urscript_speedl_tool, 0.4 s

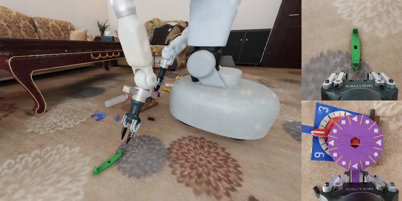R 41 337 951, -30 94 -14, 60 30 74, 23. L -120 400 458, -33 87 -37, -75 0 66, 37. Camera 474, 0 41 91, 100 0 0

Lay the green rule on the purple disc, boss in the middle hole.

speedl(in_tool([0.024, 0.002, -0.001, 0.01, 0.04, 0.02]), a=5) # right
rq_move(200) # right
speedl(in_tool([0.000, 0.000, 0.000, 0.00, 0.00, 0.00]), a=5) # left
rq_move(159) # left
